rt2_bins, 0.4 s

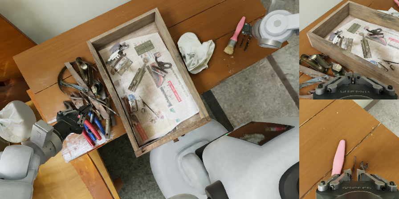R 375 -368 14, 28 -29 -92, -71 -71 0, 12. L 370 325 146, 36 -61 -71, -86 -51 0, 4. Camera 179 198 906, 15 -8 -99, -47 -88 0

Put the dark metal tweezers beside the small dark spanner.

0 128 128 136 128 128 128 224 128 128 128 128 128 128 245
